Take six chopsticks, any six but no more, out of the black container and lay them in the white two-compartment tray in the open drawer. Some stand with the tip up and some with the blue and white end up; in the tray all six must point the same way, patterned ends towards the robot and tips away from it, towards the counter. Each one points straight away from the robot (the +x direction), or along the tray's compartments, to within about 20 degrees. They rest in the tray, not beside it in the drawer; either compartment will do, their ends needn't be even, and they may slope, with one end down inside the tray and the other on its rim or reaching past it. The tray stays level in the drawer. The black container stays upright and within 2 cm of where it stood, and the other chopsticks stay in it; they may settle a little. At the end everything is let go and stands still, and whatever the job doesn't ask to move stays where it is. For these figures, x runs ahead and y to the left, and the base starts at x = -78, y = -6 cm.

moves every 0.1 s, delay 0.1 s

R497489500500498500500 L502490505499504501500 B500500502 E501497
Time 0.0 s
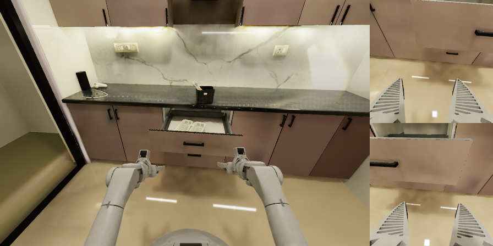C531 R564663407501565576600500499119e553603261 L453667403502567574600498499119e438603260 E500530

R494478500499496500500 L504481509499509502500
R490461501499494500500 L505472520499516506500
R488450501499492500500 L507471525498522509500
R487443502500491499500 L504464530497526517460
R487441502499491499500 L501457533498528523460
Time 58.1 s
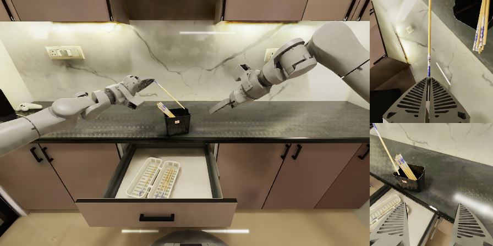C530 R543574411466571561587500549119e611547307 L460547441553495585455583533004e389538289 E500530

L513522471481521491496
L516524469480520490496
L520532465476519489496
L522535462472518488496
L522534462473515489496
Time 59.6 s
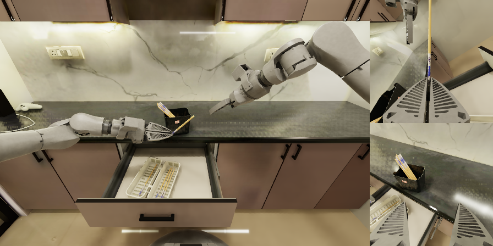C530 R543574411466571561587500549119e611547307 L486599390591531527504558419004e394537298 E500530

L504542462461488503496
L499535467464486505496
L496532470465486507496
L490530475467484509496
L486529478469483511496
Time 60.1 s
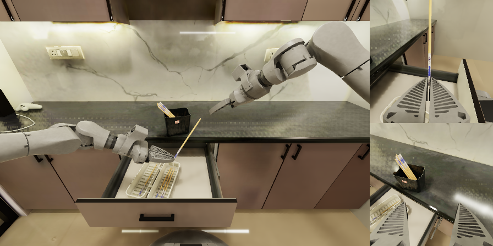C530 R543574411466571561587500549119e611547307 L488619372583553519525495403004e388531289 E500530

L480529480470482514496
L475529482470481516496
L469528486472480518496
L462528490475479521496e513499521
L458526495480481523496e516501524
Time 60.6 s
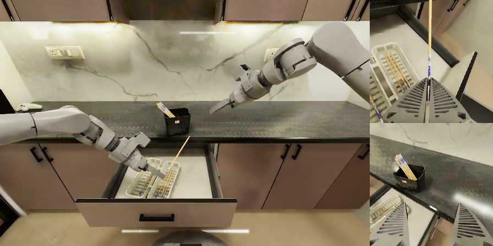C530 R543574411466571561587500549119e611547307 L475634363560580510563461433004e390526293 E500530

L456531491481483523496
L455526499487484523496
L455522505491486523496
L454522508494489523496
L455520513496490523496e530491527
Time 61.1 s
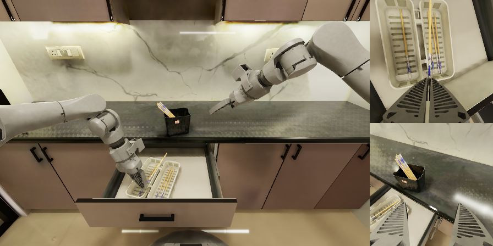C530 R543574411466571561587500549119e611547307 L452649360522598498592479466004e400526305 E500530

L467517514499493518496e526492522
L478511521503496513496
L490506512502498506496
L497501505
L499499502
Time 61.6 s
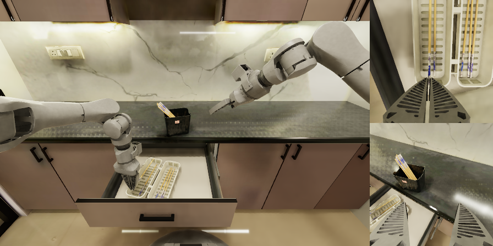C530 R543574411466571561587500549119e611547307 L440656364498600497597501474004e409526314 E500530

L500499502
L500499502
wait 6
L500507500
L500514500
L499518499
L500519498
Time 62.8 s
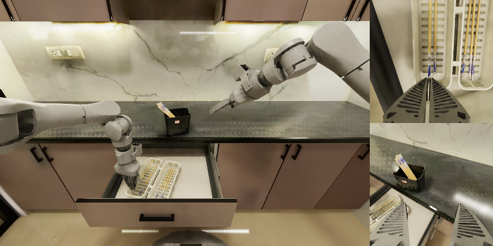C530 R543574411466571561587500549119e611547307 L440659365499600497597501475004e410527314 E500530

L500518498501499500496
L500518499
L499511499500500500514e505500503
L499505499500500500508e505497503
L500498505501500500506
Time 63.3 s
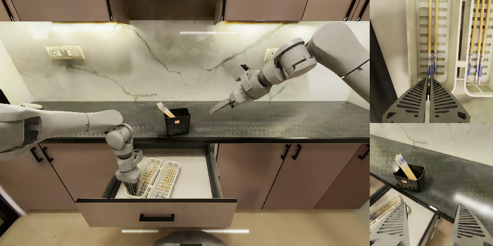C530 R543574411466571561587500549119e611547307 L440667363499600497597500476009e411530315 E500530

L501498502
hold
hold
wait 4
L500487500
L500475500
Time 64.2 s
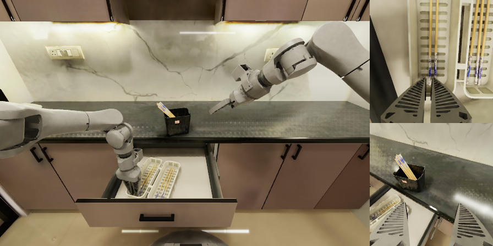C530 R543574411466571561587500549119e611547307 L440666364499600497597500476012e411528314 E500530

L504465507505503496500
L507462513510506492500
L510467519516511488500
L512475523520515487500
L512481520520518488500
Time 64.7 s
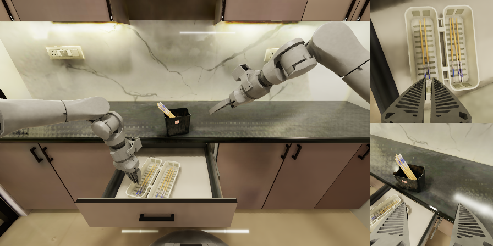C530 R543574411466571561587500549119e611547307 L445650370512598513592494462012e399522305 E500530

L512482519519521491500
L512480521519524494500
L513478524520525497500
L511477524521528501500
L511475525522531504500
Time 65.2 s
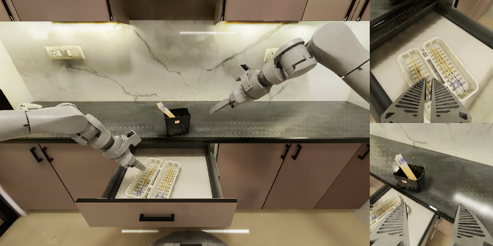C530 R543574411466571561587500549119e611547307 L450640382534587536567505426012e388522290 E500530

L510473526523530509500
L510472526523530512500
L510471525523529515500
L507471526523527517500
L507470525524525520500
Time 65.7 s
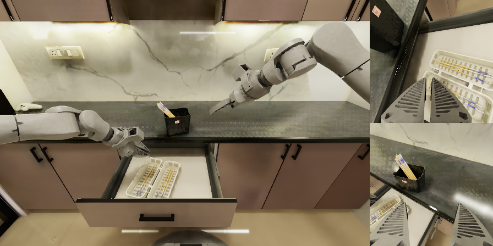C530 R543574411466571561587500549119e611547307 L454628396539578549515548413012e386521287 E500530

L507470525525523522500
L508469525526520522500
L508468525527518523500
L508467526528514524500
L507466528530510523500
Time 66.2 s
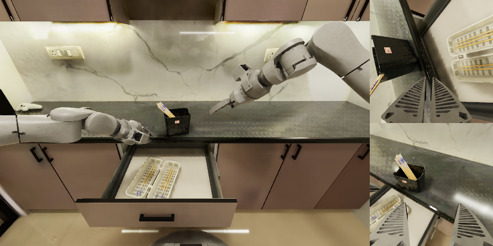C530 R543574411466571561587500549119e611547307 L456613410529565570460575448012e387521287 E500530

L510465528532505520500
L512468527533501518500
L515472527532496513500e526543537
L517475528530493507500e539553543
L516492524524491501500
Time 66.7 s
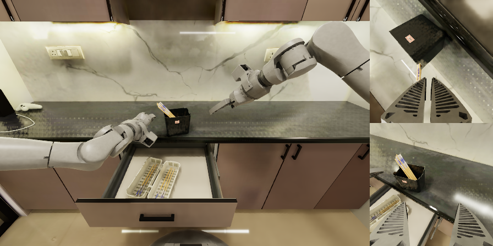C530 R543574411466571561587500549119e611547307 L459591426514521597433574494012e395532298 E500530

L516494526520491497500
L515496527512495497500
L512502527504499499500
L505503516e507510501
L503503504e500508497
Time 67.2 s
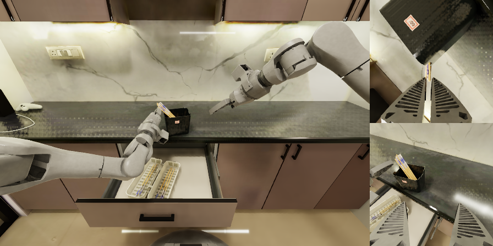C530 R543574411466571561587500549119e611547307 L463587440504496600434575505012e412548312 E500530

L502508498
L500503499
hold
hold
hold
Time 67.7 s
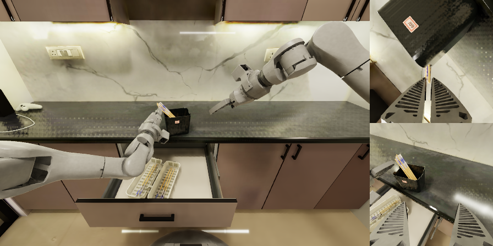C530 R543574411466571561587500549119e611547307 L463588440504497600434575505012e412550311 E500530

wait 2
L500499505
L500499510
L500500512
L501501512500499500500
L501501508
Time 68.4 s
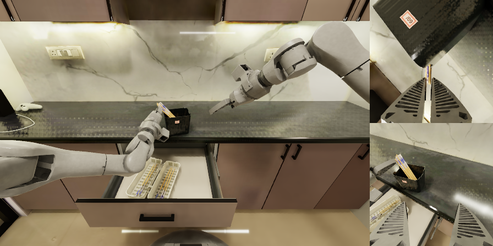C530 R543574411466571561587500549119e611547307 L463588444504497600434575505012e413550312 E500530

L502501504
L501501502499500499488e499504497
L500501501499500499488e498504497
L500505499
L500503499
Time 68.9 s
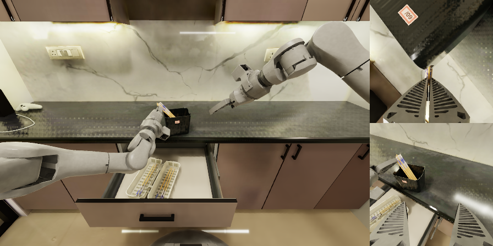C530 R543574411466571561587500549119e611547307 L463587446503497600434575504003e414551312 E500530

hold
hold
hold
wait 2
L495494501
L489487502
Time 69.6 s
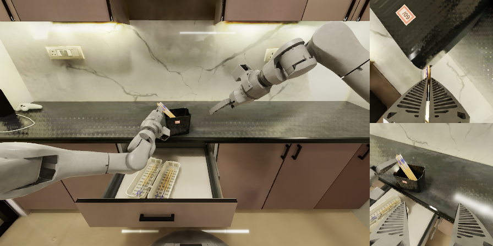C530 R543574411466571561587500549119e611547307 L463588446503497600434575504003e414551312 E500530

L482478505
L478473506
L479475505
L481478504
L488486503
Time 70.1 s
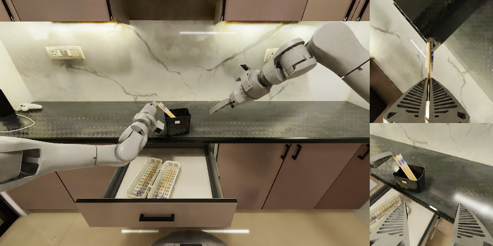C530 R543574411466571561587500549119e611547307 L456579447504498600434575504003e408545309 E500530

L495492502
L499496501
L499496500
L499496500
L499496501
L499497501
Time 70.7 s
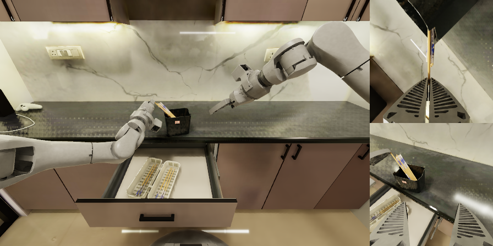C530 R543574411466571561587500549119e611547307 L454577448503498600434575504003e406543308 E500530

hold
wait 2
L493490501
L486480503
L487461503
L492449501
